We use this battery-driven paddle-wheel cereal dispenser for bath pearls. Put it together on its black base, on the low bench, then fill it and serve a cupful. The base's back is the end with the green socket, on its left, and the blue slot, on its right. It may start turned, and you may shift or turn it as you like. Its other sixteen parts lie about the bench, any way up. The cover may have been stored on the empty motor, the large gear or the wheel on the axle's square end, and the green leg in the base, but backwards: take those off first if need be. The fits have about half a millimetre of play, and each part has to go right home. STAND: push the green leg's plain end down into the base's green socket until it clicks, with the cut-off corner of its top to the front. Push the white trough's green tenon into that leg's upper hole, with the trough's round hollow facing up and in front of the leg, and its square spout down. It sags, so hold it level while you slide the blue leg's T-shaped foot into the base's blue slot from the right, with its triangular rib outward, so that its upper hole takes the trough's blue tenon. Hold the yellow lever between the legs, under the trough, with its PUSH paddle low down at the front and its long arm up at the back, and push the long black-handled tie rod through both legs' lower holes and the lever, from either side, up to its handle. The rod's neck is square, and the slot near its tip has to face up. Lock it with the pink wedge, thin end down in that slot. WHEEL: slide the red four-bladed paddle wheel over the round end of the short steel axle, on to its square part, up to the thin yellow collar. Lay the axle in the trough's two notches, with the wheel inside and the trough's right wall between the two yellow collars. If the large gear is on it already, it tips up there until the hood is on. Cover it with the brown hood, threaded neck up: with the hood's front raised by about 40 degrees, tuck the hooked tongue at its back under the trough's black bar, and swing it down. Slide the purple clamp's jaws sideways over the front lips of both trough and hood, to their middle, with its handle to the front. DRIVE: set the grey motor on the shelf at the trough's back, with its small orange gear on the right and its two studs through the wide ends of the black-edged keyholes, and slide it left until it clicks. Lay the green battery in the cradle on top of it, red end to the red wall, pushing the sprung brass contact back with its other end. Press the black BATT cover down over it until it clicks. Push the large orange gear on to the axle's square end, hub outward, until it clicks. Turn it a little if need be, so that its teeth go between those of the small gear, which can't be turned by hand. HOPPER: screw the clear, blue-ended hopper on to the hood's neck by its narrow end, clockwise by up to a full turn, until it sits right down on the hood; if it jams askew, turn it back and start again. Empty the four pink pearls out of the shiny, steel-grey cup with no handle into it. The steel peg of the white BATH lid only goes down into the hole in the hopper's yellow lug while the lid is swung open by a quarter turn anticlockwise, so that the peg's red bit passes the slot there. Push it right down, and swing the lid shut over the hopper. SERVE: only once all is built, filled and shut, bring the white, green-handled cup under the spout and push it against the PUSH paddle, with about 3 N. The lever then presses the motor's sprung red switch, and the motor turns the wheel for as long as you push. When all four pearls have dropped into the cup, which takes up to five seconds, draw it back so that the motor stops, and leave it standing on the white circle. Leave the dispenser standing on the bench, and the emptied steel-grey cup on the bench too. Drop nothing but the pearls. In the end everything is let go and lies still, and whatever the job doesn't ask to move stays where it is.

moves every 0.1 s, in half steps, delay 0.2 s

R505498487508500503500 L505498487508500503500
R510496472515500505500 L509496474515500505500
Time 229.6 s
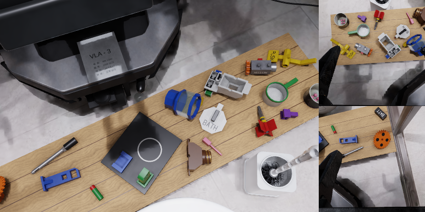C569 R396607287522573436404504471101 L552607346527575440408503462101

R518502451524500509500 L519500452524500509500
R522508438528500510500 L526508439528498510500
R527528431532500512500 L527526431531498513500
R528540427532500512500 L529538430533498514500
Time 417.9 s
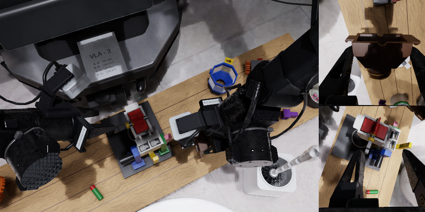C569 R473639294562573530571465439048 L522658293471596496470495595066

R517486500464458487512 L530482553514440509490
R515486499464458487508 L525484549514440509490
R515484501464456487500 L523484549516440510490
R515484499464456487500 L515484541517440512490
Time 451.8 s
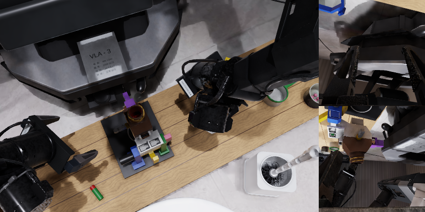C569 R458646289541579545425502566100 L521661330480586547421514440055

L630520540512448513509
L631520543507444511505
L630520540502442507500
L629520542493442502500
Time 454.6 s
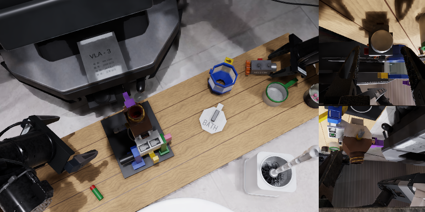C569 R458646289541579545425502566100 L573683347437578504494500400051

L489512502
L494508500
L494508500
L493512502
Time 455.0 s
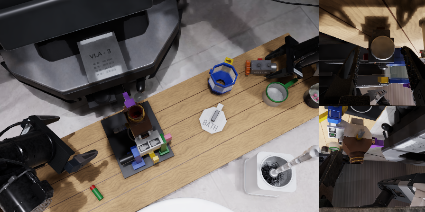C569 R458646289541579545425502566100 L571686347437578504494500400051

L495508502
L497504503500502500460
L502500501500500500460
L502500501500500500463
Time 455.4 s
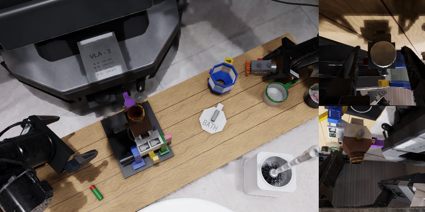C569 R458646289541579545425502566100 L570687347437578504494500400044

L502500501500500500472
L501500503501500498472
L502500501501500498472
hold
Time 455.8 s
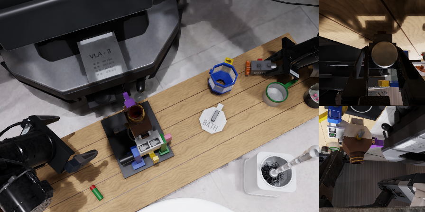C569 R458646289541579545425502566100 L570687347437578504494500400029

hold
hold
hold
R512480507505510491486 L502482501
R525458513511520483486 L502464501
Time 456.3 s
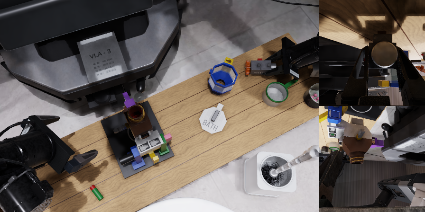C569 R458646289541579545425502566100 L570687347437578504494500400029

R537432520516530472467 L501430498
R547420523522534463474 L501406496
R550412526527530461474 L477412481484520498490
R549412528531526460486 L452432468465544498490
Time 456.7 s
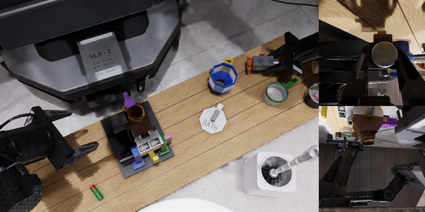C569 R464637291559568543438505578070 L570679348438578504493500400029

R541430523527518467492 L431448460460552500490
R529448519520510475500 L426452463460552500490
R513474511510504489500 L430452464460550500490
R504492508 L430452464459548502490
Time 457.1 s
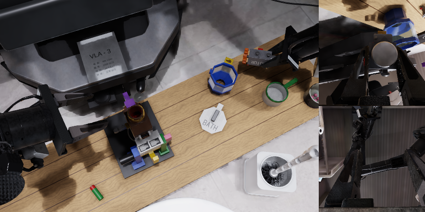C569 R473621295580542542453502588051 L561667342440580504465478409029

L431452462457548502490
L428452464455548501490
L428452464453548502490
L426452463453546502490
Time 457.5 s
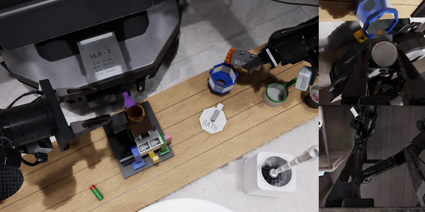C569 R475619296582538542454501589050 L549659335441581500438455436029

L428452464453544502490
L426450463450544503490
L426450463450542503490
L426450463448542503490
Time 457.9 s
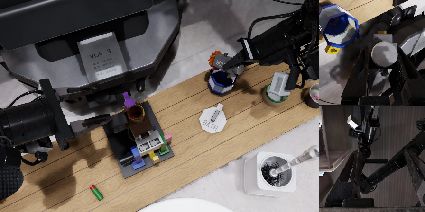C569 R475619296582538542454501589050 L536650328440580493423441476029

L424450462447540504490
L424448462447538504490
L422448463445538506490
L422446461442536507490
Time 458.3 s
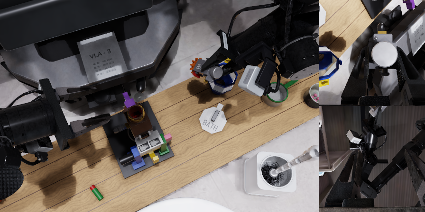C569 R475619296582538542454501589050 L522642321437575483423440520029

L422448463442534507490
L421448465442532507490
L419446465442528509490
L419448465442526509490
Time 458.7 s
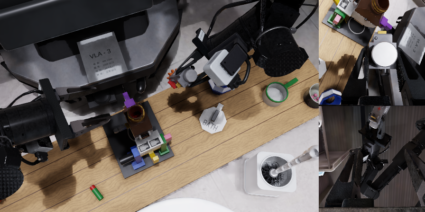C569 R475619296582538542454501589050 L508632313430565471434454559029

L417448464440526508490
L416446461439524510490
L432456471452518510490
L446466478463512508490
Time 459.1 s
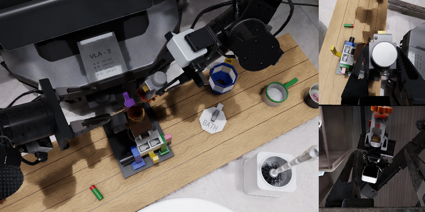C569 R475619296582538542454501589050 L493622305421547460448483584029

L470480489479506505490
L487490495492504504490
L496496499
L499496497
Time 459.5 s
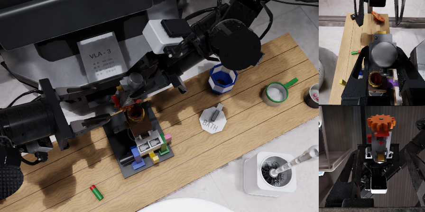C569 R475619296582538542454501589050 L485618301417536457454499589029

L499494497
L499494497
L501494498
L501496498
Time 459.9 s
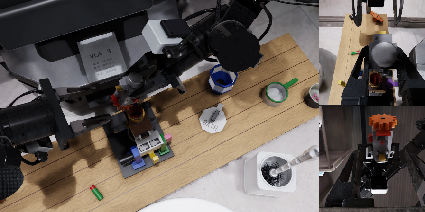C569 R475619296582538542454501589050 L485618301416536458455499589029

hold
hold
hold
R516510508497500503500
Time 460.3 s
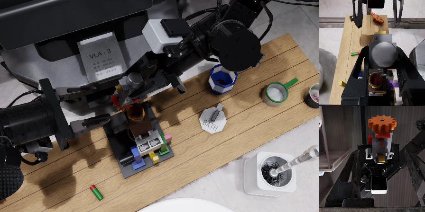C569 R475619296582538542454501589050 L485617301416535458455499589029

R531516515495500509500
R536518519497500509500
R524508511
R519506507
R519508505497502501500
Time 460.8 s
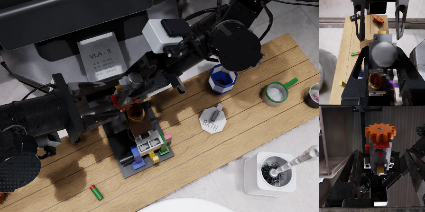C569 R479621299580543542454500589050 L485617301416535458455499589029

R521508506
R519506507
R516506502497502501500
R515506501
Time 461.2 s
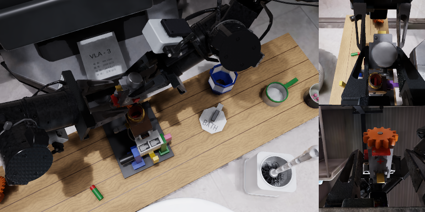C569 R481623301580544541454500589050 L485617301416535458455499589029

R516504504
R516506504
R510504502501500498460
R507502498498500499460
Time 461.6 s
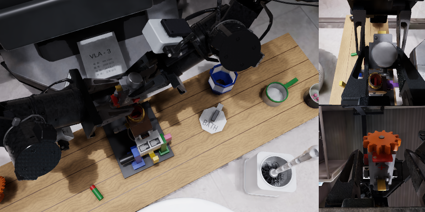C569 R484624302580545540455501589050 L485617301416535458455499589029

R504500495498502499463
R503498499500500500472
R502498501500500500472
R502498501501500498472
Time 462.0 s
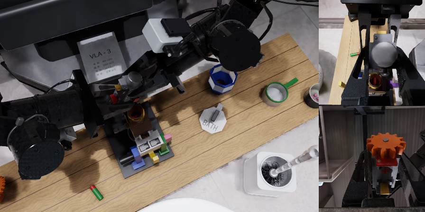C569 R485624301580545539455501589029 L485617302416534459456499590029

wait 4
L501498498500498500516
L501500498500498500516
L500500500500500500514
L498504506
L499502504
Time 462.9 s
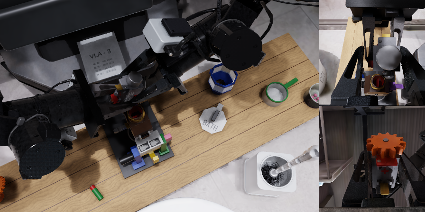C569 R485625302580545539455501589029 L485616300416534457454501589043

hold
hold
L517494512
L531490520
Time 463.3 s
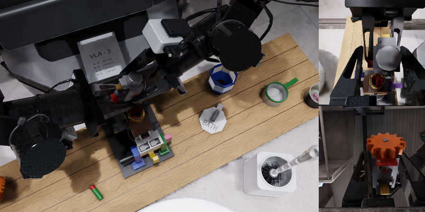C569 R485625302580545540455501589029 L485617301416534457455500589044

L537490520
L526496511
L520498509
L520496509
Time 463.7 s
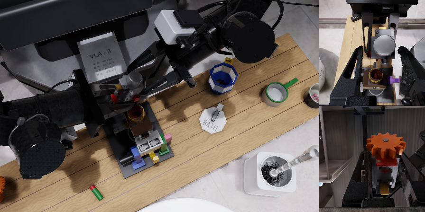C569 R485625302580545540455501589029 L489615303416534458455500589044

L520496509
L518496509
L516498508
L516496508
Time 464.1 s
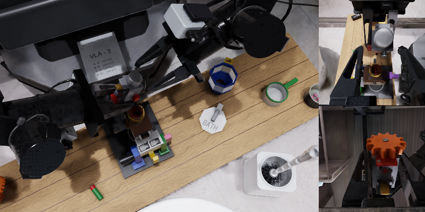C569 R485625302580545540455501589029 L492614305416534458455500589044

L516496508
L513498505
L509502503
L506502502
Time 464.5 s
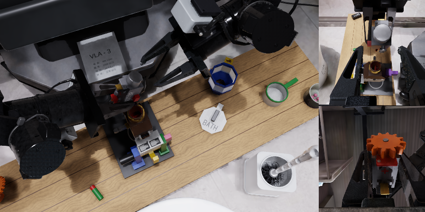C569 R485625302580545540455501589029 L495613306416534458455500589044

hold
hold
hold
hold
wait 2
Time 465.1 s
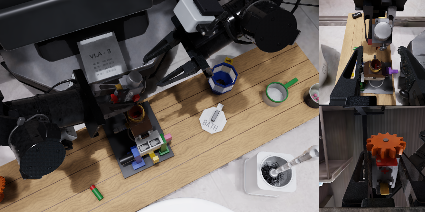C569 R485625302580545540455501589029 L495613306416534457455500589044

hold
R500498494493500514490 L499500497516494504500
R500496487488502528490 L499498497530488506500
R505488481478502539490 L498492495543480511500
R506488479471500545490 L497488497552476515500
R506488483464496547490 L497488497554474515500
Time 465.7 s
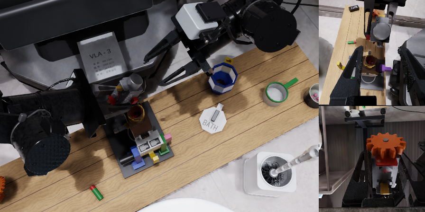C569 R483626300572559536456500590029 L496613307418539458449484585044

R507490486461496543490 L496488494555472513500
R508490490467496533490 L496490494555470513500
R508492496477494523490 L496486494553470513500
R504496499487496512490 L495488496551470512500
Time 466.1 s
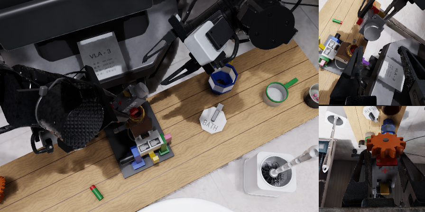C569 R483625296548586517454508588029 L496613307422549460437448558044

R506498500 L496486494551468512500
L495488496551466512500
L496488494550464509500
L496488494548462509505
